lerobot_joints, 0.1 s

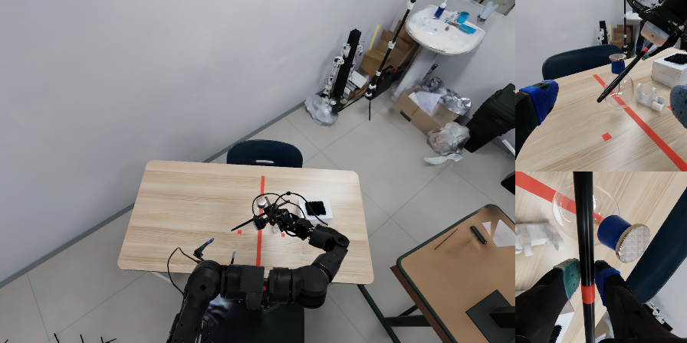R joints 56 35 -79 97 3 44 -40, 341 -31 171, 45 29 -85, 71 47 53, 11. L joints 57 -19 -8 107 3 -18 -52, 160 143 233, 88 -46 10, -45 -89 -12, 95. Camera -112 8 1318, 50 1 -87, 6 -100 2
{"right_j1.pos": 56.5, "right_j2.pos": 34.8, "right_j3.pos": -78.7, "right_j4.pos": 96.7, "right_j5.pos": 3.1, "right_j6.pos": 44.1, "right_j7.pos": -40.2, "right_grip.pos": 11, "left_j1.pos": 56.5, "left_j2.pos": -19.4, "left_j3.pos": -8.3, "left_j4.pos": 106.7, "left_j5.pos": 2.6, "left_j6.pos": -18.0, "left_j7.pos": -51.6, "left_grip.pos": 100}

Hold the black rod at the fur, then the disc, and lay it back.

{"right_j1.pos": 53.0, "right_j2.pos": 29.8, "right_j3.pos": -81.2, "right_j4.pos": 96.0, "right_j5.pos": 4.1, "right_j6.pos": 43.6, "right_j7.pos": -45.6, "right_grip.pos": 0, "left_j1.pos": 56.5, "left_j2.pos": -19.4, "left_j3.pos": -8.3, "left_j4.pos": 106.7, "left_j5.pos": 2.6, "left_j6.pos": -18.0, "left_j7.pos": -51.6, "left_grip.pos": 100}
